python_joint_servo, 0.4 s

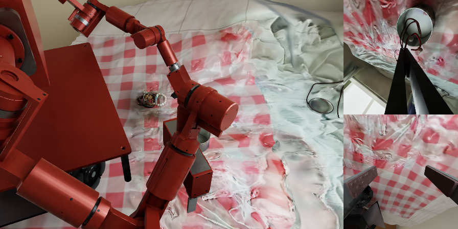R joints 140 -59 -102 -101 50 141 26, 313 -407 223, -2 0 -100, 0 -100 0, 94. L joints -131 -105 158 -53 -39 43 144, 506 -90 136, 24 -62 -75, 45 76 -48, 0. Camera 126 -801 892, 27 67 -69, 93 -37 0
right.servo_j([2.443, -1.029, -1.786, -1.763, 0.875, 2.467, 0.455])
right.gripper.move(0.094)
left.servo_j([-2.285, -1.840, 2.763, -0.923, -0.686, 0.753, 2.509])
left.gripper.move(0.000)

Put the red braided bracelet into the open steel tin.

left.servo_j([-2.257, -1.911, 2.741, -0.680, -0.770, 0.605, 2.688])
